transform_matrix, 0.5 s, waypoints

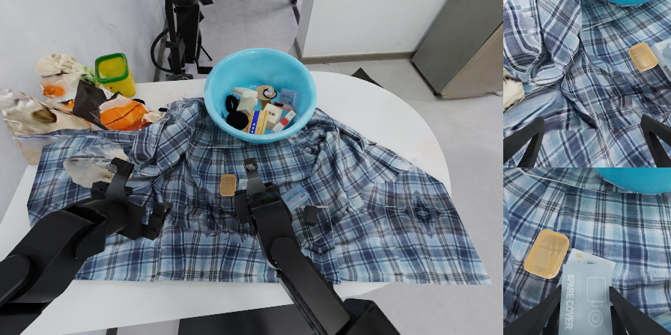R 449 23 39, 64 20 -74, 29 -96 0, 44. L 400 245 115, 63 -23 -74, -36 -93 0, 100. Base. Camera 219 24 569, 50 0 -87, 0 -100 0
right matrix: 0.708 0.292 0.643 0.449 0.214 -0.956 0.198 0.023 0.673 -0.003 -0.740 0.039; gripper: 0.044
left matrix: 0.695 -0.355 0.625 0.400 -0.268 -0.935 -0.234 0.245 0.667 -0.005 -0.745 0.115; gripper: 0.100
base: 0.000 0.000 0.000

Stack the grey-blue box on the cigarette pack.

right matrix: 0.706 0.303 0.640 0.450 0.227 -0.953 0.201 0.027 0.671 0.003 -0.742 0.037; gripper: 0.041
left matrix: 0.695 -0.356 0.625 0.399 -0.268 -0.935 -0.234 0.245 0.667 -0.005 -0.745 0.115
